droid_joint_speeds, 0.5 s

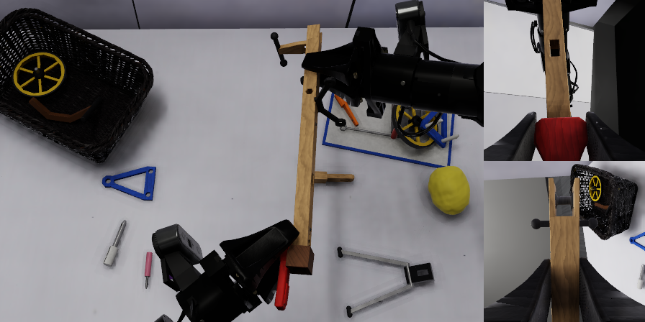R joints 9 105 -85 76 62 -6, 428 -73 311, 35 88 -31, -14 -28 -95, 18. L joints -73 75 -27 -24 -56 -82, 201 -31 332, 59 -78 18, 6 27 96, 35. Camera 28 14 931, 40 0 -92, 1 -100 0

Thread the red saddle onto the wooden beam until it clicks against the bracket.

[0.00, 0.00, 0.00, 0.00, 0.00, 0.00, 1.00, -0.12, -0.05, 0.01, -0.09, 0.00, 0.08, 1.00]
